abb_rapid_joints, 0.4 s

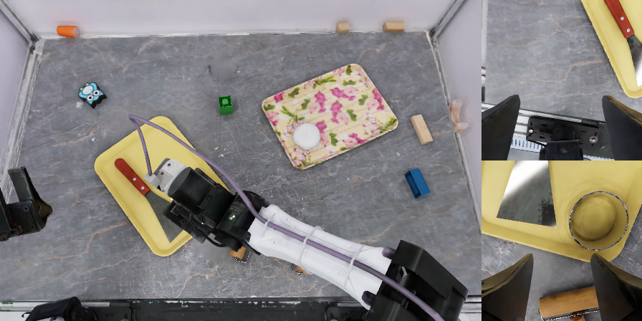R joints 58 102 71 -24 2 2, 226 57 82, 32 47 -82, 83 -56 1, 59. L joints 13 54 71 -72 2 2, 191 344 242, 56 9 -82, 18 -98 1, 84. Camera 64 -39 817, 35 2 -94, 0 -100 -2
T_ROB_R: MoveAbsJ [58.2,102.2,70.9,-23.7,1.8,1.6], vmax, fine, tool0;
T_ROB_R: g_MoveTo 59.4;
T_ROB_L: MoveAbsJ [12.7,54.3,71.2,-72.0,1.8,1.7], vmax, fine, tool0;
T_ROB_L: g_MoveTo 84.2;

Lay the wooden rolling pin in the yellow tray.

T_ROB_R: MoveAbsJ [54.5,87.3,56.1,-21.3,-3.6,-5.3], vmax, fine, tool0;
T_ROB_R: g_MoveTo 59.7;
T_ROB_L: g_MoveTo 84.6;
